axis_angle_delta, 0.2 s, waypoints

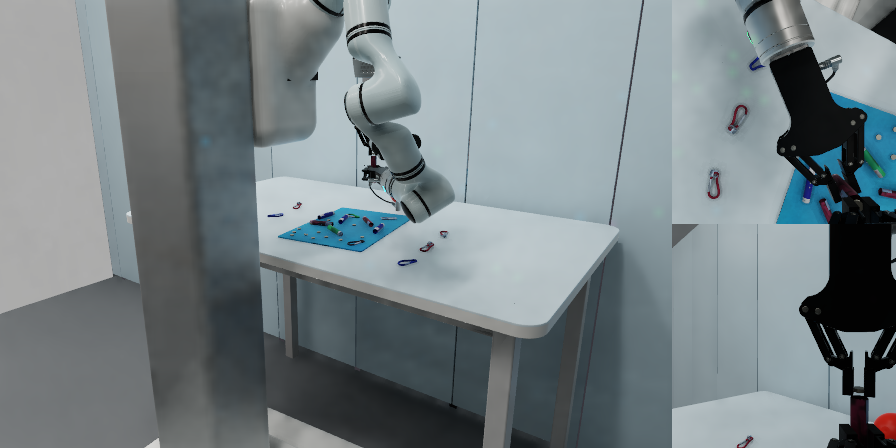R 258 -103 170, 66 75 0, 75 -66 0, 12. L 264 -98 213, 0 0 -100, -46 89 0, 8. Camera -765 -737 390, 78 57 -28, 59 -81 -1

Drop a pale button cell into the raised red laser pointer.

right gripper: 0.0
left position: 0.0 0.0 0.0; rotation: -0.03 -0.06 1.00 0.4; gripper: 2.1
